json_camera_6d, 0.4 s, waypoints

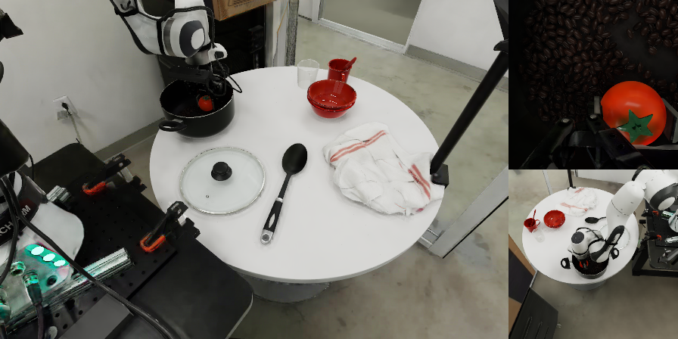R -169 -235 1023, 4 66 75, -94 -24 26, 55. Camera 648, -4 -65 -76
{"arm": {"position": [-0.169, -0.235, 1.023], "rotation": [-0.350, 0.713, -0.608, -0.936, -0.240, 0.257], "gripper": 0.055}}

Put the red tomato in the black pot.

{"arm": {"position": [-0.170, -0.234, 1.020], "rotation": [-0.351, 0.711, -0.609, -0.936, -0.242, 0.257], "gripper": 0.076}}
